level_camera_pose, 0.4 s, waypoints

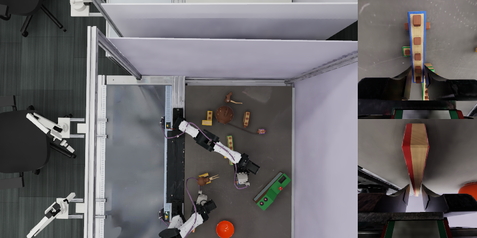R 65 1989 -596, -5 97 -24, 97 0 -22, 34. L 337 1952 -268, 3 87 -49, -100 -2 -9, 31. Camera 2009, -3 100 2, 100 3 0
R516997101495597476597500478034 L584988183503587451400498491031

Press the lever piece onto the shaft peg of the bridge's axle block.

R517997101495597475597500478000 L584988183502588452401497490000
